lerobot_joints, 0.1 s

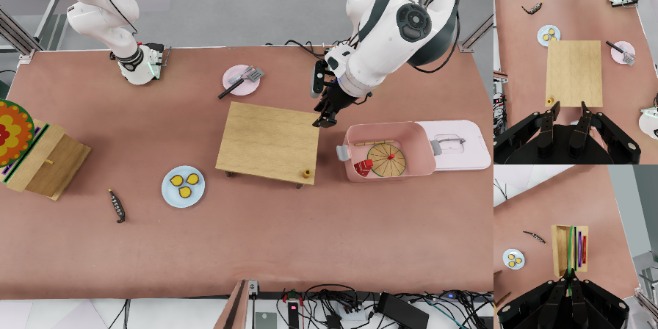R joints 21 13 -58 -83 12 87 -14, 515 -795 452, -4 5 -100, -38 -92 -3, 6. L joints -18 -4 -8 -112 -14 110 79, 475 236 382, -5 -24 -97, -98 18 0, 50. Camera 869 35 1046, -34 -2 -94, 0 100 -2
{"right_j1.pos": 21.1, "right_j2.pos": 13.4, "right_j3.pos": -57.7, "right_j4.pos": -83.4, "right_j5.pos": 12.4, "right_j6.pos": 86.8, "right_j7.pos": -13.8, "right_grip.pos": 7, "left_j1.pos": -17.7, "left_j2.pos": -4.5, "left_j3.pos": -8.3, "left_j4.pos": -111.8, "left_j5.pos": -14.1, "left_j6.pos": 110.4, "left_j7.pos": 78.8, "left_grip.pos": 57}

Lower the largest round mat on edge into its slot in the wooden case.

{"right_j1.pos": 24.0, "right_j2.pos": 8.9, "right_j3.pos": -58.1, "right_j4.pos": -87.1, "right_j5.pos": 8.2, "right_j6.pos": 91.2, "right_j7.pos": -11.9, "right_grip.pos": 0, "left_j1.pos": -17.7, "left_j2.pos": -4.5, "left_j3.pos": -8.3, "left_j4.pos": -111.8, "left_j5.pos": -14.1, "left_j6.pos": 110.4, "left_j7.pos": 78.8, "left_grip.pos": 56}
